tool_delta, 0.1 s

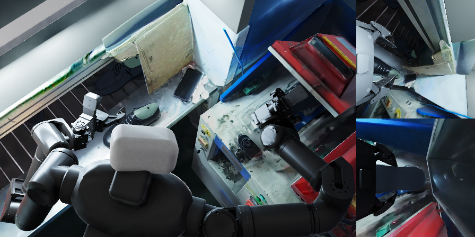R 424 1268 554, 56 71 43, 50 12 -85, 86. L -246 1288 572, 31 59 75, 92 1 -40, 92. Camera 1530, 0 93 37, 100 0 0

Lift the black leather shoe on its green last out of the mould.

R508499475512498515459
